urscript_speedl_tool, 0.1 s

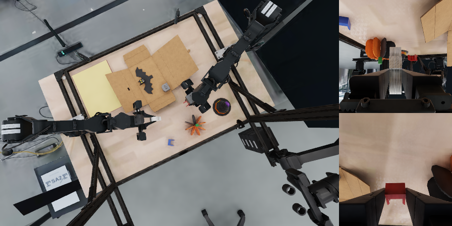R 101 790 132, -40 87 -29, 59 0 -81, 28. L -84 731 34, 86 50 12, -15 1 99, 18. Camera 871, -1 100 9, 100 1 0

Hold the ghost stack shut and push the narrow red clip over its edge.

speedl(in_tool([-0.034, 0.004, -0.010, 0.05, -0.01, 0.11]), a=5) # right
rq_move(255) # right
speedl(in_tool([-0.043, 0.029, -0.008, 0.03, -0.01, 0.06]), a=5) # left
rq_move(255) # left
